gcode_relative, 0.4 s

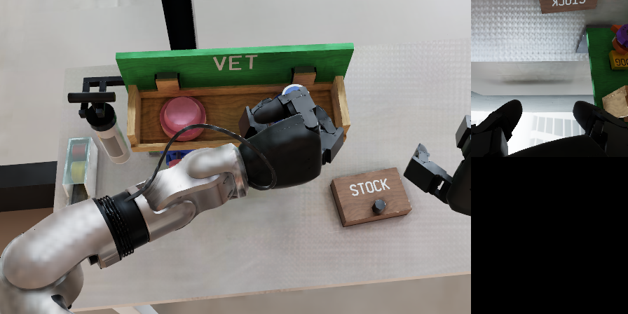R 297 -228 232, 79 -1 -61, 1 100 0, 55, tips -14 49 130, -16 114 128, -47 42 59. L 359 -46 251, 92 -22 -33, -25 -97 -2, 49, tips 10 54 126, 10 112 133, 45 42 55. Camera 51 56 776, 43 -4 -90, -10 -100 0

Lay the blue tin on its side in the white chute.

T1 G91 G1 X0.0 Y0.0 Z0.0 A0.0 B0.0 C0.0 S60.2
T2 G91 G1 X10.4 Y-2.3 Z-2.8 A0.0 B0.0 C0.0 S55.4
